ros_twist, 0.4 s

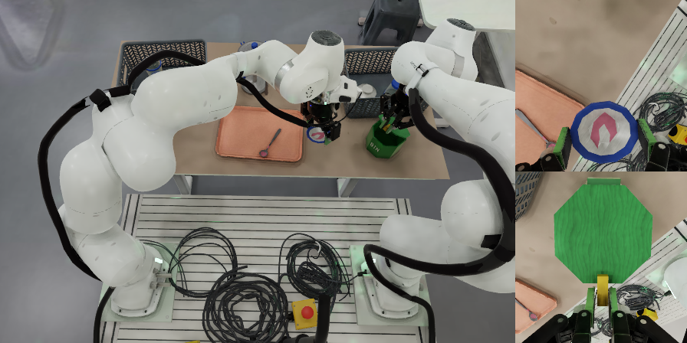R 374 -371 159, -17 20 -97, -77 -63 0, 12. L 352 -162 147, -13 -10 -99, -79 -59 16, 74. Camera -226 25 1047, 45 0 -89, 1 -100 1

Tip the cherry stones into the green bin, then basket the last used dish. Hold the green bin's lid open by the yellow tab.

right_twist: {linear: {x: -0.034, y: 0.041, z: -0.111}, angular: {x: -0.75, y: -0.62, z: 0.01}}
right_gripper: {position: 0.000}
left_twist: {linear: {x: 0.112, y: 0.241, z: 0.031}, angular: {x: 0.20, y: 0.60, z: 0.04}}
left_gripper: {position: 0.034}
